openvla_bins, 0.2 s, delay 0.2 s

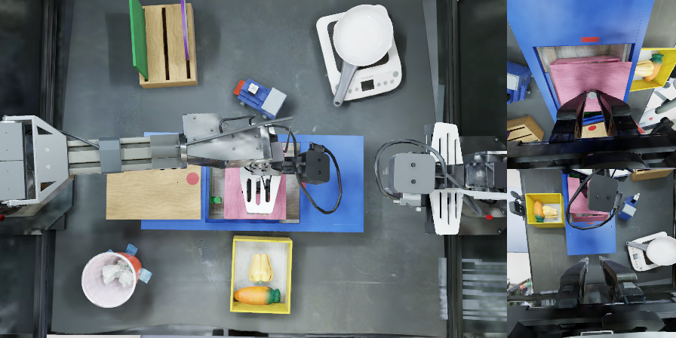R 215 19 626, -48 5 88, 3 -100 8, 21. L 4 22 743, 1 24 97, -2 97 -24, 15. Camera 848, 1 -6 -100

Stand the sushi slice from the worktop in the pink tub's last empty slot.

128 128 128 128 128 128 85 128 128 128 128 128 128 0
